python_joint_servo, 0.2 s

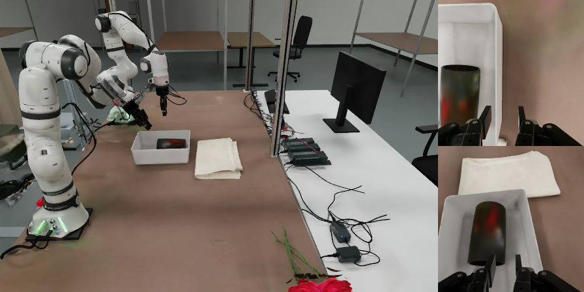R joints 30 10 45 -126 -55 126 116, 260 -16 209, 58 -4 -82, -7 -100 0, 30. L joints -29 -10 -19 -143 -8 139 136, 322 177 206, 2 -9 -100, -5 99 -9, 36. Camera 594 -1415 886, 3 87 -50, 100 -4 0
right.servo_j([0.523, 0.180, 0.790, -2.201, -0.965, 2.199, 2.026])
right.gripper.move(0.030)
left.servo_j([-0.505, -0.178, -0.334, -2.501, -0.134, 2.425, 2.380])
left.gripper.move(0.036)

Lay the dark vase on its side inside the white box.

right.servo_j([0.508, 0.140, 0.800, -2.229, -0.935, 2.214, 1.996])
left.servo_j([-0.516, -0.235, -0.323, -2.532, -0.181, 2.395, 2.430])
